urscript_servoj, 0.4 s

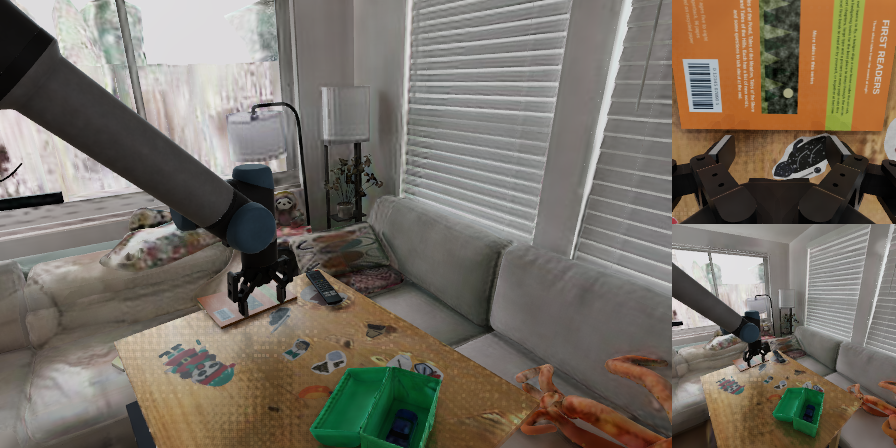R joints -169 -61 105 -134 -90 271, 546 248 25, -1 0 -100, 98 17 -1, 80. Camera 322 -485 488, 45 82 -35, 87 -49 -2
servoj([-2.9413, -1.0565, 1.8368, -2.3393, -1.5691, 4.7380])
rq_move(15)

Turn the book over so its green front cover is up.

servoj([-2.7773, -1.0107, 1.5806, -1.9559, -1.7594, 4.4999])
rq_move(39)
